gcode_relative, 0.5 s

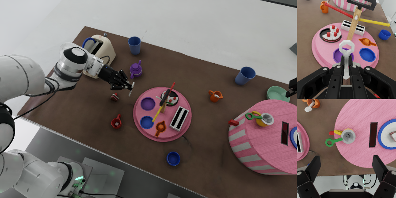R 532 -380 387, 4 3 -100, -9 -100 -3, 88. L 497 236 148, 0 -88 -48, -97 -11 21, 10. Camera 151 -4 859, 40 16 -90, 36 -93 -1

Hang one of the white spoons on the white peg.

T2 G91 G1 X-8.3 Y-52.2 Z-7.1 A-1.6 B-7.5 C-9.0 S0.0
